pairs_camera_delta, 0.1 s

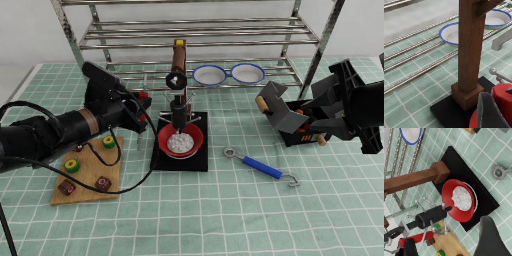R 208 -24 411, -39 8 92, 43 90 11, 31. L -109 -61 525, 54 -37 76, 80 50 -32, 20. Camera 528, -1 -69 -72

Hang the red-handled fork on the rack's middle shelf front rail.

R: position x=+18 y=+6 z=-3 rotation rx=+5.2 ry=+3.2 rz=-8.0 grip=+1 | L: position x=-13 y=-30 z=+33 rotation rx=-0.1 ry=-0.4 rz=-3.9 grip=-20
